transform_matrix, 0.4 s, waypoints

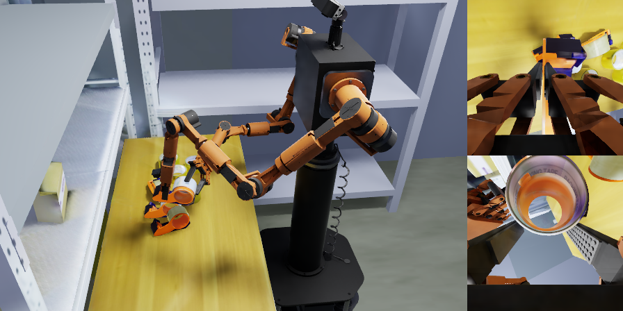R 499 96 207, 46 85 -26, -41 -6 -91, 64. L 596 118 193, 16 -16 -97, -16 -98 14, 3. Camera 478 1312 1173, -9 -82 -56, -99 11 0
right matrix: 0.787 -0.413 0.458 0.499 -0.524 -0.058 0.849 0.096 -0.324 -0.909 -0.262 0.207; gripper: 0.064
left matrix: 0.973 -0.160 0.164 0.596 -0.133 -0.978 -0.163 0.118 0.186 0.137 -0.973 0.193; gripper: 0.003

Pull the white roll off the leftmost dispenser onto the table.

right matrix: 0.803 -0.359 0.475 0.489 -0.532 -0.074 0.844 0.097 -0.267 -0.930 -0.250 0.203; gripper: 0.073
left matrix: 0.972 -0.170 0.160 0.594 -0.145 -0.977 -0.158 0.115 0.183 0.131 -0.974 0.194; gripper: 0.000
